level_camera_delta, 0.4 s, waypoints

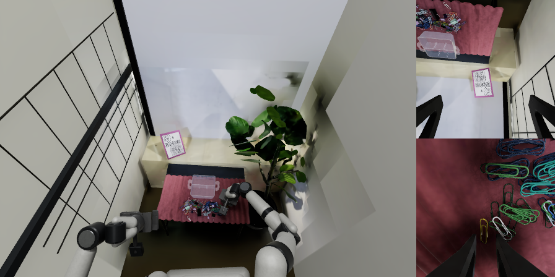R 130 1161 532, 1 100 1, -91 1 42, 20. L -240 812 315, 2 83 56, -100 4 -4, 89. Camera 1173, 1 74 67, 100 -1 0

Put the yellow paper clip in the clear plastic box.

R501504491498499500501
